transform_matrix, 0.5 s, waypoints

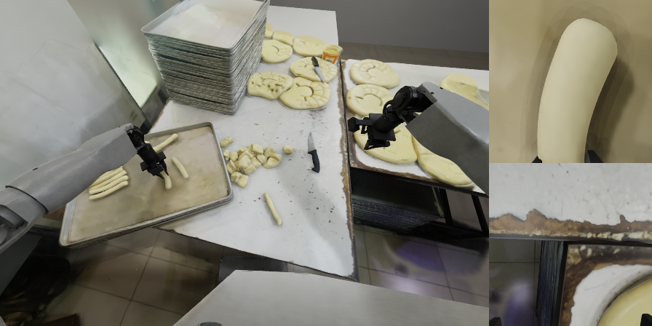R 572 -377 251, 13 -5 -99, 99 -9 13, 66. L 476 438 79, -31 -26 -92, -65 76 0, 21. Base. Head 2 60. Camera 156 65 765, 50 2 -87, 4 -100 0
right matrix: 0.091 0.987 0.131 0.572 0.995 -0.085 -0.051 -0.377 -0.039 0.135 -0.990 0.251; gripper: 0.066
left matrix: -0.698 -0.646 -0.309 0.476 -0.592 0.764 -0.258 0.438 0.403 0.003 -0.915 0.079; gripper: 0.021
base: 0.000 0.000 0.000
head: 0.043 1.054

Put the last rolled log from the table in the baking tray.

right matrix: 0.091 0.987 0.130 0.572 0.995 -0.085 -0.051 -0.377 -0.039 0.134 -0.990 0.251; gripper: 0.067
left matrix: -0.697 -0.646 -0.310 0.477 -0.593 0.763 -0.257 0.438 0.403 0.004 -0.915 0.073; gripper: 0.020
head: 0.040 1.054
